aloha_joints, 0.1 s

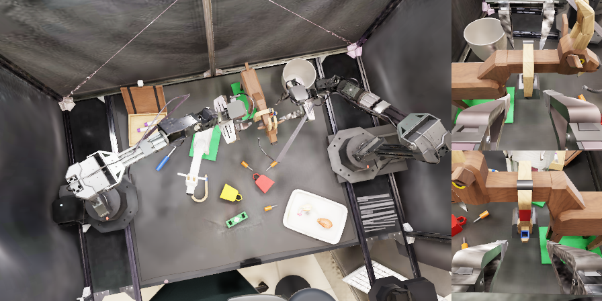R joints -61 -15 48 61 53 -104, 192 -197 166, -7 76 -64, 100 10 1, 49. L joints 23 12 7 -27 24 34, 179 -70 213, 8 -75 -66, -100 -10 0, 39. Camera -89 61 1346, 15 -4 -99, -19 -98 1
[0.396, 0.211, 0.118, -0.479, 0.423, 0.597, 0.54, -1.069, -0.264, 0.832, 1.066, 0.918, -1.817, 0.69]

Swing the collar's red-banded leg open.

[0.393, 0.214, 0.113, -0.485, 0.416, 0.597, 0.56, -1.069, -0.264, 0.832, 1.066, 0.918, -1.817, 0.69]
